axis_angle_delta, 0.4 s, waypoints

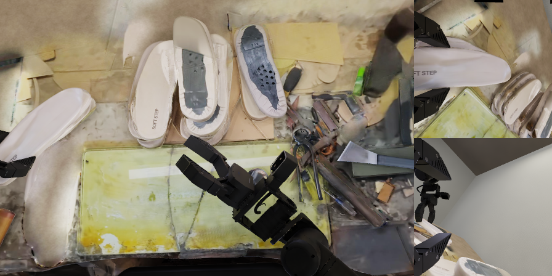R 382 49 245, 54 79 29, 57 -9 -81, 108. L 414 419 109, 37 -38 -85, -66 -75 5, 84. Camera 151 -7 1094, 27 0 -96, -2 -100 0

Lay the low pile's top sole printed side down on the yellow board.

right position: 0.0 0.0 0.0
left position: -1.9 -8.9 5.3; rotation: -1.00 0.09 0.01 27.4; gripper: 6.3
